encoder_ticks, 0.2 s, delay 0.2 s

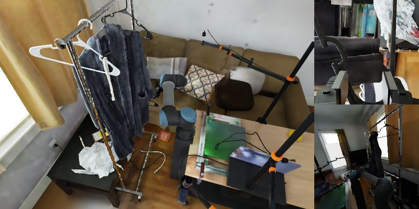R joints -256 -1 48 -241 58 93, 388 370 707, -93 32 -20, 21 0 -98, 30. Camera -862 -11 1932, 67 19 -72, 27 -96 0
-865,2033,2596,-688,2705,3112,30

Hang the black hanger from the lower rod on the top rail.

-872,2085,2550,-693,2706,3123,30
